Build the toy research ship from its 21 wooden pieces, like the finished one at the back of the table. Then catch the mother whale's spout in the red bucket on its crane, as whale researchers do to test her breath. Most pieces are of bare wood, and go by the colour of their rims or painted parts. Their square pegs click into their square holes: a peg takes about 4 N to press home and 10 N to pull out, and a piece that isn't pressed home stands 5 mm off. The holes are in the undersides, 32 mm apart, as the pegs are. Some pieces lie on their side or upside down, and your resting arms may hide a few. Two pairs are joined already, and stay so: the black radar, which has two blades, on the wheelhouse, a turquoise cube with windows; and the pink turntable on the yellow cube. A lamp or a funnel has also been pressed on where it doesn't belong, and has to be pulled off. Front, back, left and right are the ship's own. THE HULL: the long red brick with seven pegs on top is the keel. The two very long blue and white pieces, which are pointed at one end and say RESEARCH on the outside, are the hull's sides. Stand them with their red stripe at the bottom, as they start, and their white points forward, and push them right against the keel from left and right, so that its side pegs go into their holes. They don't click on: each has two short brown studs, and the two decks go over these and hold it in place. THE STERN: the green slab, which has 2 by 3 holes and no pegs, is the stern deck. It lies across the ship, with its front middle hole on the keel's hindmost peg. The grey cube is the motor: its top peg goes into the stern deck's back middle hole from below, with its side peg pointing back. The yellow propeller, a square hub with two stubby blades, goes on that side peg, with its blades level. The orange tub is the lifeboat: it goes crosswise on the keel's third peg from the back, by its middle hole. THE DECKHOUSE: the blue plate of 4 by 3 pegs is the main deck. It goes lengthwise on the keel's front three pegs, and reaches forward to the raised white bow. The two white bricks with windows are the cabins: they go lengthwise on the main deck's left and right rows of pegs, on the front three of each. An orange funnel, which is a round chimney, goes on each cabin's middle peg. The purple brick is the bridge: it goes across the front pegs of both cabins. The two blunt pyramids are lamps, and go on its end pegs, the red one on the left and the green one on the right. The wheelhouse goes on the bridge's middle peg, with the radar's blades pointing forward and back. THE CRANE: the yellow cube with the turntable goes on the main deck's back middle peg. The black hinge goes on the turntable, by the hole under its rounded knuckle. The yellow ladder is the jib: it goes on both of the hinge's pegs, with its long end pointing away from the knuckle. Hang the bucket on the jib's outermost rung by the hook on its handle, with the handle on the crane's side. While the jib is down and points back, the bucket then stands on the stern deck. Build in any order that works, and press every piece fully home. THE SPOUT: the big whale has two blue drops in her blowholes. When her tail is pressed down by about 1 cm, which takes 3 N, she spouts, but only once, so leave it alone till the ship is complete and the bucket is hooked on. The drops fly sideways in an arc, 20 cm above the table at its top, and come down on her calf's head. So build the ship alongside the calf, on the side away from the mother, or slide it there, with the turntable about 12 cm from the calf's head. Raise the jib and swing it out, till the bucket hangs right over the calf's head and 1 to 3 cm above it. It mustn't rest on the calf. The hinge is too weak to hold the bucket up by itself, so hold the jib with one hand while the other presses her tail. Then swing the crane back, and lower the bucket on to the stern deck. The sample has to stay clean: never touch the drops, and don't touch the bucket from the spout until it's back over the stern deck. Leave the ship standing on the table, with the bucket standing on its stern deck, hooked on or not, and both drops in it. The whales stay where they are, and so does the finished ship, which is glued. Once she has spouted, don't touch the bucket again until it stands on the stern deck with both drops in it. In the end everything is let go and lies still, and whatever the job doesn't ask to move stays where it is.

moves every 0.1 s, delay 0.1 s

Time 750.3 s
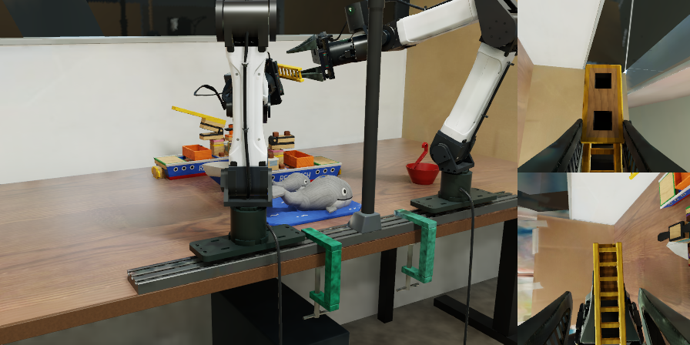C514 R520511574403521511523596517054 L512515568531478592478404484031

R489507501498498501500
R489506501499497501500
R489505501499497502500
R489505500
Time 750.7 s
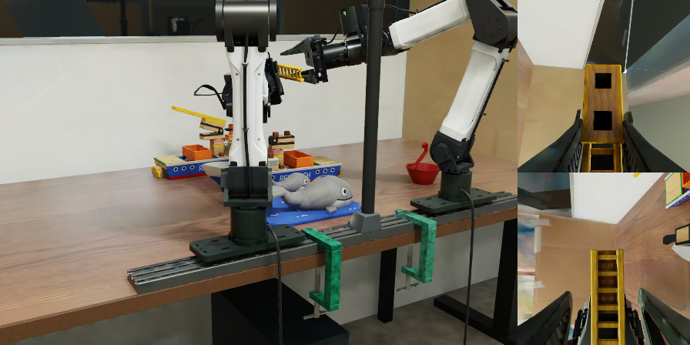C514 R516513575402519510520596518054 L512515568531478592478404484031

R489504499
R489504499
R489502501
R490499502
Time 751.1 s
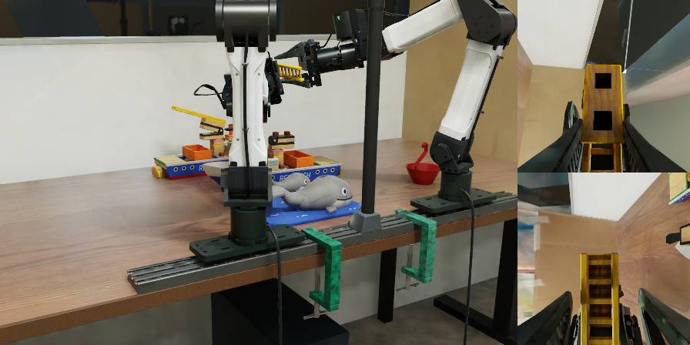C514 R513515574402519507520597517054 L512515568531477592478404484031

R490496503
R491493503
R491491504
R490491505
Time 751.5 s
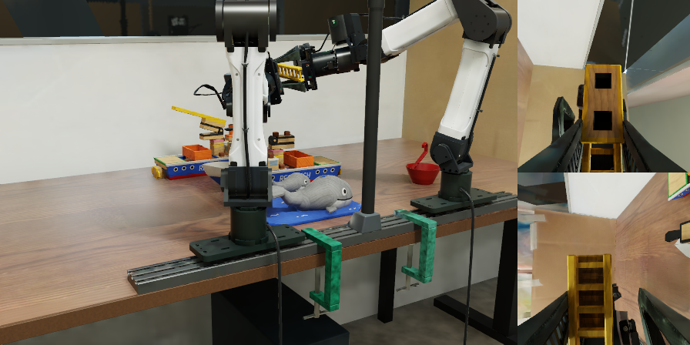C514 R510518573402520506520597516054 L512515568531478592478404484031

R490490505
R493490505
R495489504
R496488504
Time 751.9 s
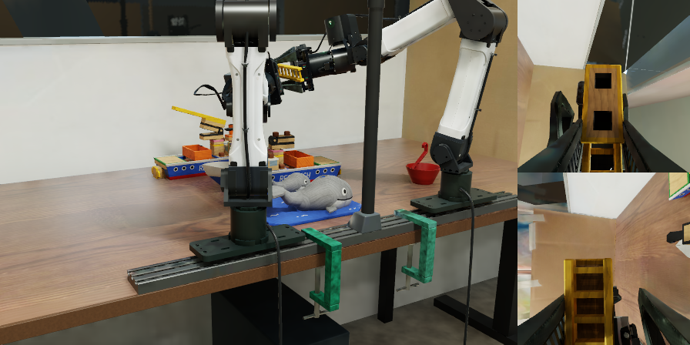C514 R509518573402520506520597516054 L512515568531478592478404485031

R496489504
R497489504
R497489504
R498490504
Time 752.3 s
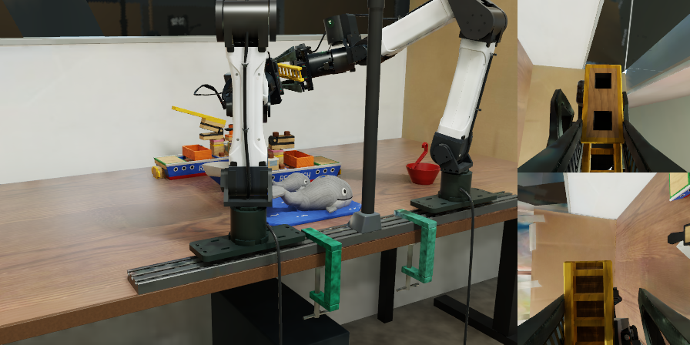C514 R508518574402519506520597516054 L512515568531477592478404484031

R499492502
R499495501
R500499501
hold
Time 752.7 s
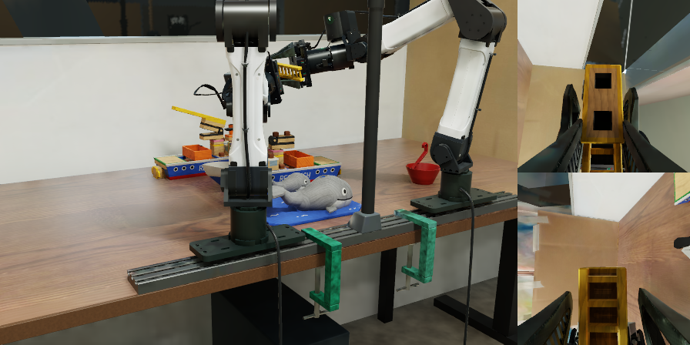C514 R508515575402518507519597517054 L512515568531477592478404484031

hold
hold
R500501500499500500466
R500500500499500500466
R500500500499500500484
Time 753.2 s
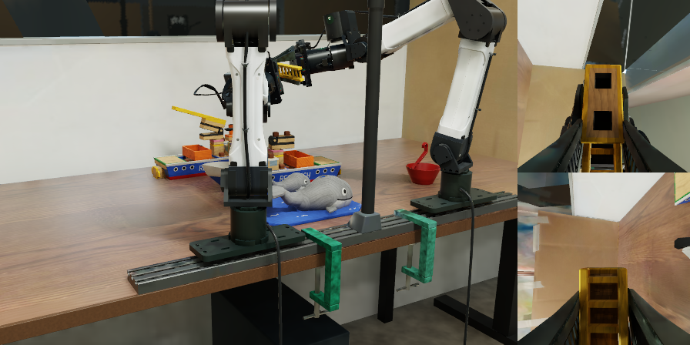C514 R507515575402518507519597517034 L512515568531477592478404484031

R500501500500500499489
R500501500500500499489
R500501500500500500489
hold
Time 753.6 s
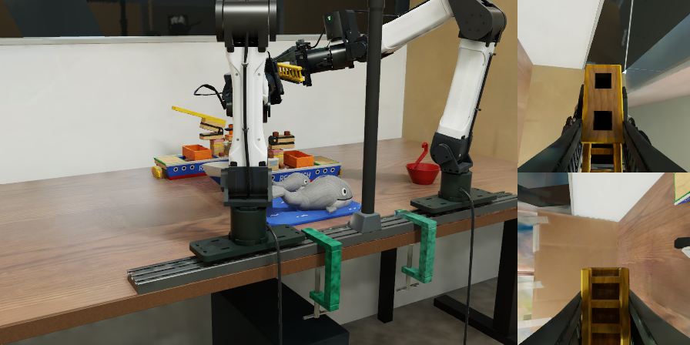C514 R507515575402518507519597517032 L512515568531478592478404484031

hold
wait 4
L500500500500500500515
L500500500500500500515
L500501500500500500510
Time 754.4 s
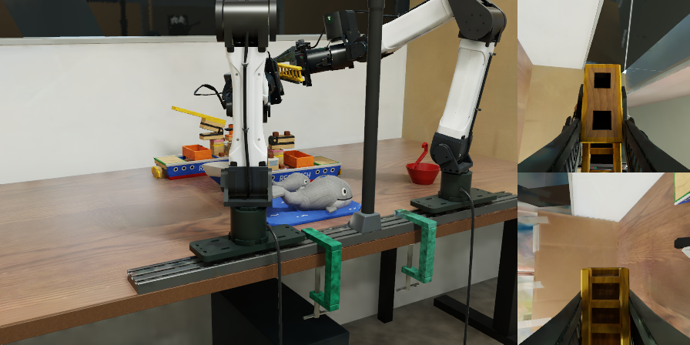C514 R507515575402518507519597517032 L512515568531477592478404484040

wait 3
L500502501
hold
L499503497
L497504493
L496505488
